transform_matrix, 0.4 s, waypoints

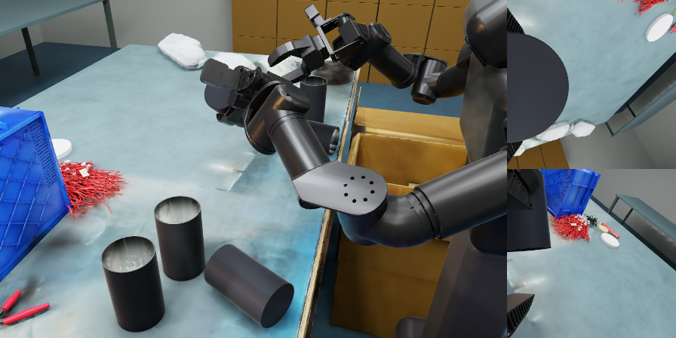R 551 -232 262, 84 22 -50, -24 -68 -70, 94. L 636 -92 242, 64 -63 -43, -12 -64 76, 91. Camera 294 863 663, 23 -82 -53, -96 -27 -1
right matrix: 0.496 -0.236 0.836 0.551 -0.700 -0.678 0.224 -0.232 0.514 -0.696 -0.501 0.262; gripper: 0.094
left matrix: 0.757 -0.118 0.643 0.636 0.440 -0.635 -0.635 -0.092 0.483 0.763 -0.429 0.242; gripper: 0.091

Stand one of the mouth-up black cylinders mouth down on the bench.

right matrix: 0.468 -0.307 0.829 0.524 -0.553 -0.833 0.004 -0.349 0.689 -0.461 -0.559 0.216
left matrix: 0.757 -0.118 0.642 0.636 0.441 -0.633 -0.636 -0.092 0.482 0.765 -0.427 0.242; gripper: 0.075
